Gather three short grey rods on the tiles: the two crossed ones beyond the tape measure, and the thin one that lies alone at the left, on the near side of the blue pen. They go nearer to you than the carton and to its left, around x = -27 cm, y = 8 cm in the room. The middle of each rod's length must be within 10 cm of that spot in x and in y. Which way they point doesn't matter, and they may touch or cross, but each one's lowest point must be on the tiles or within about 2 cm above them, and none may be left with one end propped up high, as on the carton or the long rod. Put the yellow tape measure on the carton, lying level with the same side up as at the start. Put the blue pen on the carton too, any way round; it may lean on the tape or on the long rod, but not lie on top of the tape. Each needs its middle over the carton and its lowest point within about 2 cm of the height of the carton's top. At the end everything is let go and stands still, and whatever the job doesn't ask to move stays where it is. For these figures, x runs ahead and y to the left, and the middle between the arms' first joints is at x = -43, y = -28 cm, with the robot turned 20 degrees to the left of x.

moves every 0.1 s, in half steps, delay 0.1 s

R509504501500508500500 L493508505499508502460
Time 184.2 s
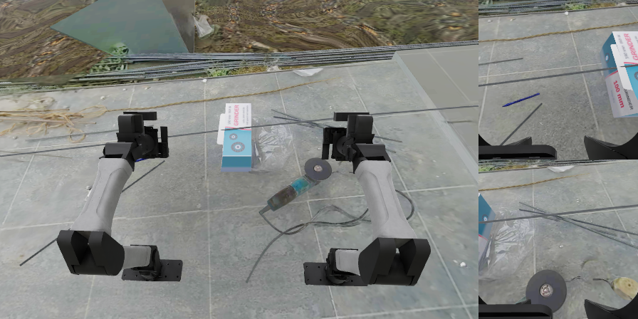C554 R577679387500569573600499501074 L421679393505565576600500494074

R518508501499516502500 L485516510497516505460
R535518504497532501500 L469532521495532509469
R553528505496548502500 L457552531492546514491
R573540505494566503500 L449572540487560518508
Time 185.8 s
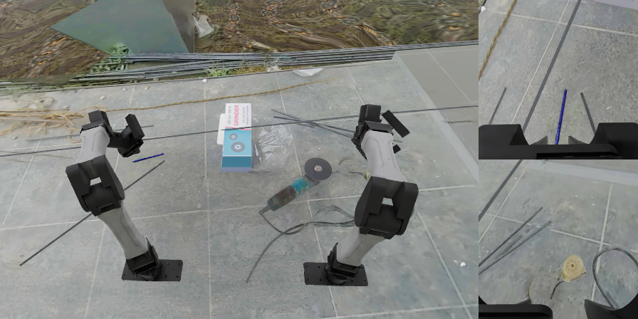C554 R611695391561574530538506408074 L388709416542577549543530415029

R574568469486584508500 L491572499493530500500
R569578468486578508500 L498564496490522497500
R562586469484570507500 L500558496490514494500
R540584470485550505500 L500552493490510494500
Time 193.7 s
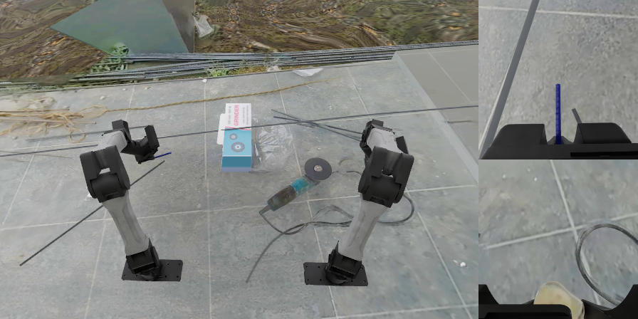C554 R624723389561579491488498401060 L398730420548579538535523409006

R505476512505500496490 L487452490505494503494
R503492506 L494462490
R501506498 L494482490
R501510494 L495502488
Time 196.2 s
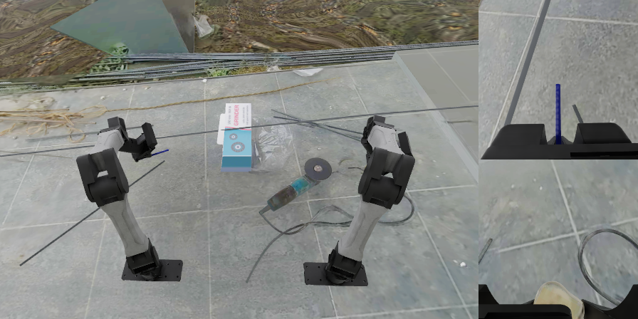C554 R624719390563578494489501401060 L397723419546579541536525410006

L501498503
L514490499500494500494
L529484494498490499494
L556470484497478498494
L581446480498470496494
L606414480502460497494
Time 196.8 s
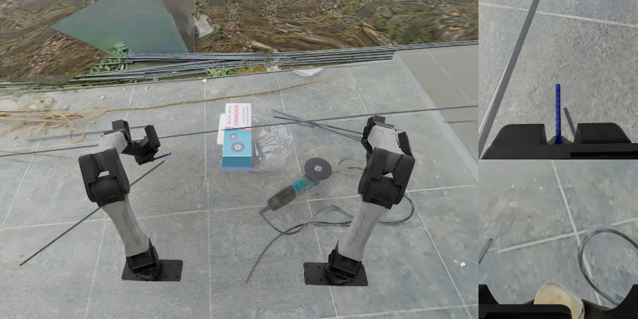C554 R624719390563578494489501401060 L401727415546581537540518410006

L613392489506450497494
L615392493506442494494
L614404490502436492494
L614418490500432488494
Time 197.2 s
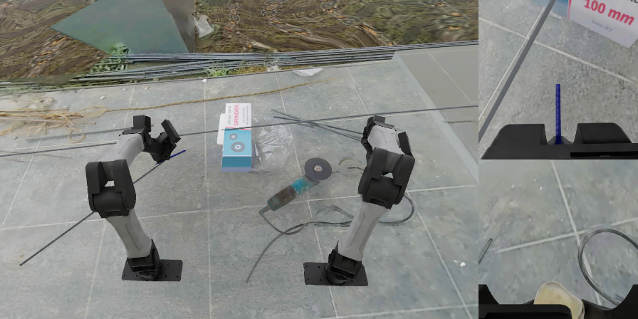C554 R624719390563578494489501401060 L422716411540581542554516418006

L614424487498428487494
L615424493499424486494
L615416504502422485494
L619406518507420483494
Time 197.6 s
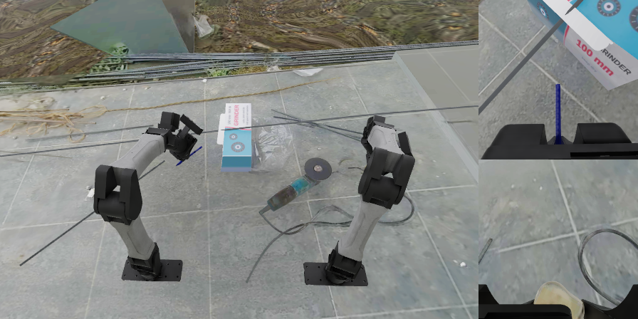C554 R624719390563578494489501401060 L445709409529583548577510437006

L620416521503418483494
L616446516496418484494
L606472508490418485494
L582488501488428489494
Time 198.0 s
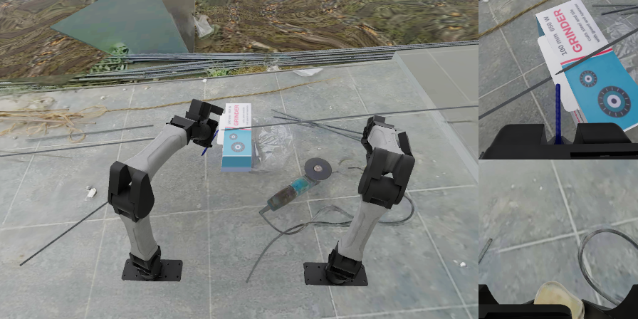C554 R624719390563578494489501401060 L466697414520578559592506461006

L564490500492436491494
L540502498493448492494
L527512497497458494494
L514522492498470496494
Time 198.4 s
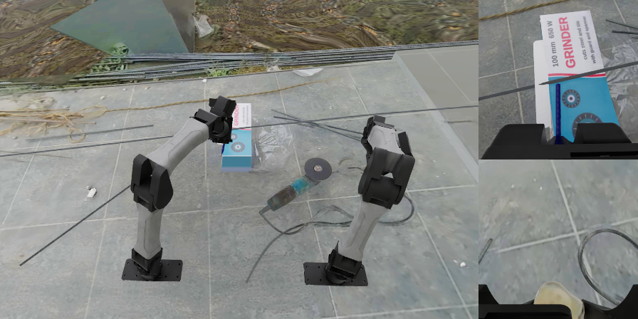C554 R624719390563578494489501401060 L478698417508579560599500486006

L508524493498480499494
L506518494499486497494
L505520496501490498494
L506520497501494498494
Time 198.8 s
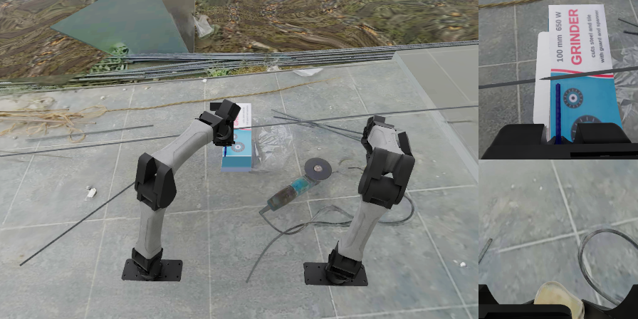C554 R624719390563578494489501401060 L478702416503580559600500495006

L509514501504494498494
L511504504505496496494
L511498504505496496494
L511496504505496496494
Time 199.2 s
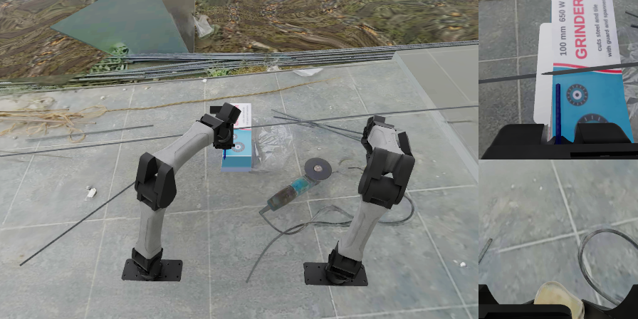C554 R624719390563578494489501401060 L478705415502581558600501496006

L511496504505496496494
L511496504505496496494
L511496504505496496494
L511498504505498496494
L509498501
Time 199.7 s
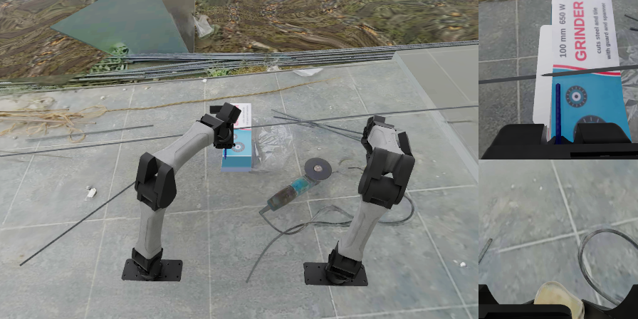C554 R624719390563578494489501401060 L479705416502580560600500497006

L505500499
L501498498
L501496498
L501496498
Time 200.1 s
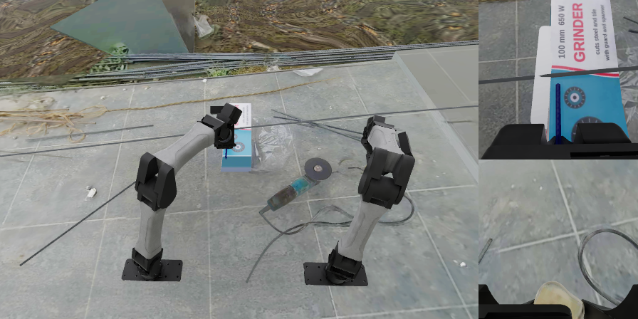C554 R624719390563578494489501401060 L479705416502580560600500497006

L501496498
L501496498
L501496498
L501496498
L501496498
L501496498
R487486506500490500490 L501496498500500500518
R473472510500482500490 L501496498500500500518
R448446523501464498490 L501496498500500500517
R424420532503450499490
R401390540507434500490 L499480497
